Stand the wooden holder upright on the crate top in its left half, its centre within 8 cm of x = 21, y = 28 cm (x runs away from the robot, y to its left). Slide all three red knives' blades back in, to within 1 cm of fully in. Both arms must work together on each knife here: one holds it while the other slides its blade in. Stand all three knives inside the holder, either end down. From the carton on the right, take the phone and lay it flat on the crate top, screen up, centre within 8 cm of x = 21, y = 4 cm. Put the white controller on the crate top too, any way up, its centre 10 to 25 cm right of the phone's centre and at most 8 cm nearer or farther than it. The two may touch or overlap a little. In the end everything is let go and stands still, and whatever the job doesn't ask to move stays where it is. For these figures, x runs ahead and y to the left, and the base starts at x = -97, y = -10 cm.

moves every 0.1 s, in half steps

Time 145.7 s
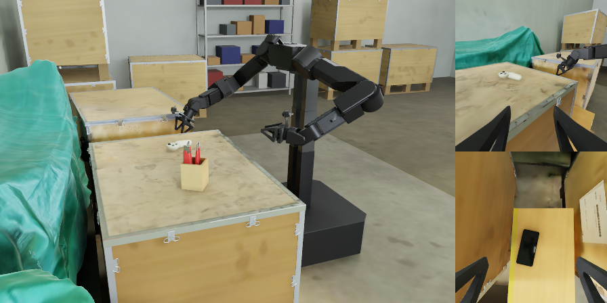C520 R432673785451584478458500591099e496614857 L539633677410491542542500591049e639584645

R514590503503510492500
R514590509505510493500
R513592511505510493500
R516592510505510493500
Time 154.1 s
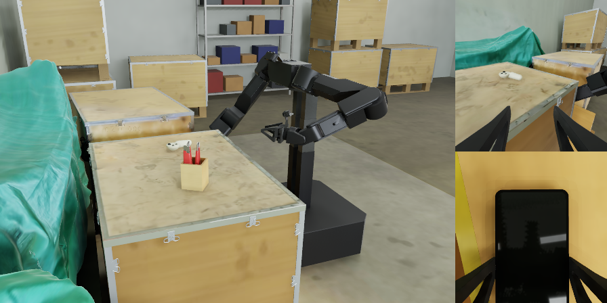C520 R436752784460592495479497598078e499653816 L540633676409492541542500591049e645590646

R497452478492496505490e517516566
R501458485494498504490e515512552
R501470485494496504490e511508534
R500484487494496504490e506506519
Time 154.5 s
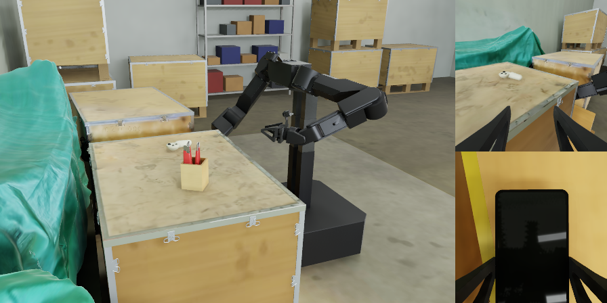C520 R436746782459591492478499598078e502655825 L540633676409492541542500591049e645590646

R499494496
hold
hold
hold
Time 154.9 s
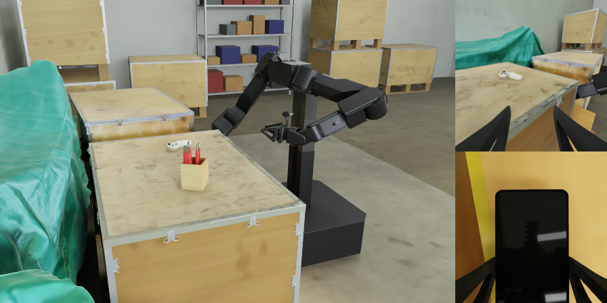C520 R436745782459591491478499598078e502655825 L540633676409492541542500591049e645590646

hold
hold
hold
hold
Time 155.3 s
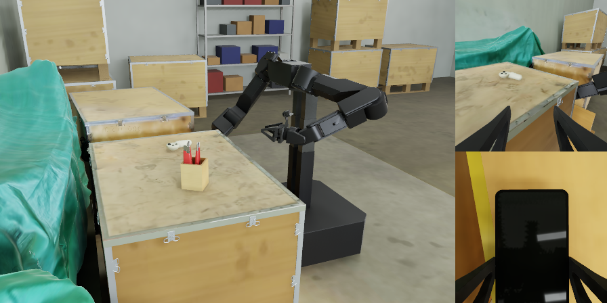C520 R436745782458591491478500597078e502655826 L540633676409492541542500591049e645590646

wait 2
R500494500
R500486500500498500490
R498466499498492499490
R496454501500488500490
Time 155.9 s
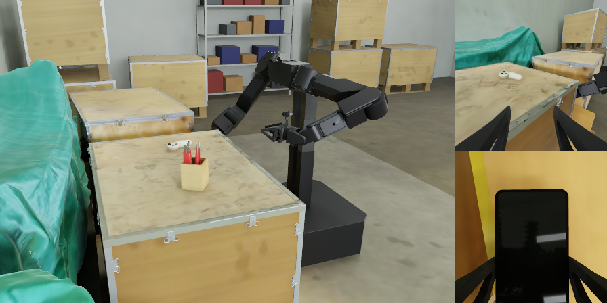C520 R436741783460591490476500597078e502654830 L540633676409492541542500591049e645590646

R491436501499484504490
R495428496499482504490
R496422494499482504490
R496422492497482503490
